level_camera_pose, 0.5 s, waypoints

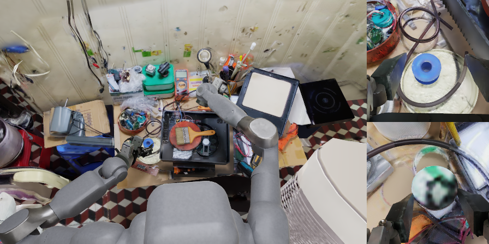R 214 1257 724, 33 87 37, 83 -8 -55, 52. L -171 1198 458, 29 68 67, 91 2 -41, 67. Camera 1322, 1 90 43, 100 -1 0
R554814431533587537583492445052 L457799364529568567591502459067

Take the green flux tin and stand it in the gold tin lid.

R528792423501583555600498501040 L458785365554565554565508425068
